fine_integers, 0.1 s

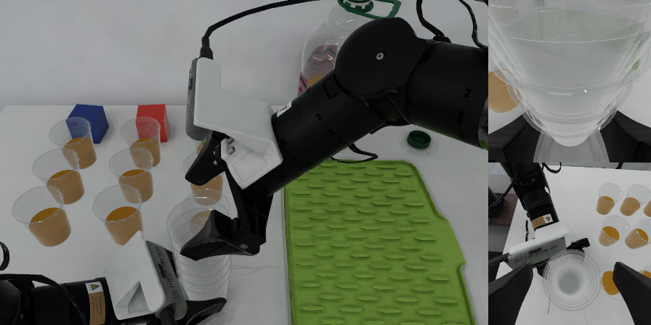R 283 64 184, -2 69 -72, 100 5 3, 86. L 280 70 30, 40 -80 -44, -89 -45 0, 53. Camera 27 19 511, 70 0 -71, 0 -100 0
28271,6429,18445,-17173,-18281,-7216,8565,28027,7040,2961,19450,-11930,12045,5254

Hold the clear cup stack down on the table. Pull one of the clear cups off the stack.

28154,6450,17147,-17301,-18126,-6880,8576,28023,7038,2964,19448,-11930,12045,4984
